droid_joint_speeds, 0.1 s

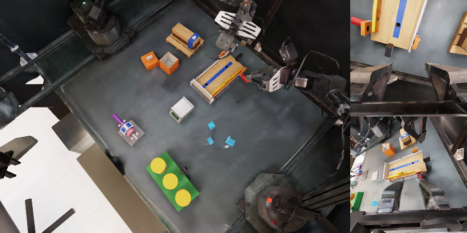R joints -58 18 26 75 55 -94, 267 -100 99, -20 81 -56, 91 -6 -41, 34. L joints 34 35 -28 6 81 105, 311 42 116, 10 3 -99, -28 96 0, 56. Camera -187 -190 793, 19 22 -96, 74 -67 -1

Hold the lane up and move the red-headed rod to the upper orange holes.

[-0.09, 0.25, 0.48, 1.31, 0.08, -2.54, 0.51, -0.07, 0.44, -0.49, 0.12, -0.12, 0.67, 0.19]
